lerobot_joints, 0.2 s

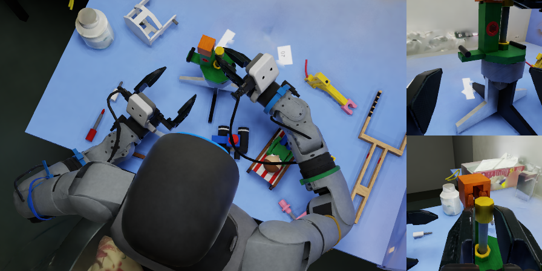R joints -40 -30 36 -4 46 8 25, 312 54 197, 36 93 -1, 93 -36 0, 17. L joints 17 50 -26 -19 -27 -31 11, 247 125 131, 92 -38 10, -38 -93 1, 81. Camera -14 -32 1008, 20 8 -98, 36 -93 0
{"right_j1.pos": -40.1, "right_j2.pos": -30.2, "right_j3.pos": 36.3, "right_j4.pos": -3.9, "right_j5.pos": 45.6, "right_j6.pos": 8.2, "right_j7.pos": 24.7, "right_grip.pos": 20, "left_j1.pos": 17.4, "left_j2.pos": 49.6, "left_j3.pos": -25.9, "left_j4.pos": -18.6, "left_j5.pos": -26.6, "left_j6.pos": -30.9, "left_j7.pos": 11.3, "left_grip.pos": 98}

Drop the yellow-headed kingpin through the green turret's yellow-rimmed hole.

{"right_j1.pos": -39.9, "right_j2.pos": -29.7, "right_j3.pos": 36.6, "right_j4.pos": -2.6, "right_j5.pos": 45.0, "right_j6.pos": 7.0, "right_j7.pos": 25.7, "right_grip.pos": 0, "left_j1.pos": 17.4, "left_j2.pos": 49.6, "left_j3.pos": -25.9, "left_j4.pos": -18.6, "left_j5.pos": -26.6, "left_j6.pos": -30.9, "left_j7.pos": 11.3, "left_grip.pos": 100}
